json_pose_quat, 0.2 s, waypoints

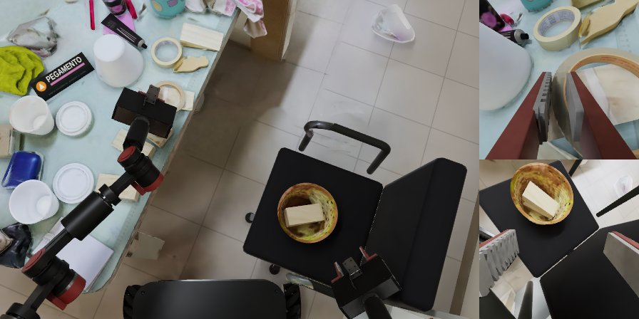R 311 -401 -12, 55 1 -83, 50 -81 32, 70. L 760 116 63, 79 -2 -61, -27 -91 -32, 11. Camera 297 -110 1080, 25 0 -97, -1 -100 0
{"right": {"position": [0.311, -0.401, -0.012], "rotation": [0.083, 0.910, 0.299, 0.276], "gripper": 0.070}, "left": {"position": [0.760, 0.116, 0.063], "rotation": [0.086, -0.874, 0.199, -0.434], "gripper": 0.011}}

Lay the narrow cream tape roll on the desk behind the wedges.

{"left": {"position": [0.759, 0.117, 0.075], "rotation": [0.070, -0.878, 0.193, -0.433], "gripper": 0.000}}
